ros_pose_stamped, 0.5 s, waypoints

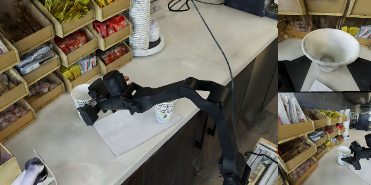R 539 144 70, 87 23 -43, 26 -97 0, 74. Camera -169 641 868, 50 -55 -66, -74 -67 0
pose: {position: {x: 0.5388, y: 0.1441, z: 0.0698}, orientation: {x: -0.839, y: -0.112, z: -0.528, w: 0.069}}
gripper: {position: 0.0744}

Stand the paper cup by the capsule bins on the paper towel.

pose: {position: {x: 0.5397, y: 0.1444, z: 0.0845}, orientation: {x: -0.837, y: -0.110, z: -0.531, w: 0.071}}
gripper: {position: 0.0738}
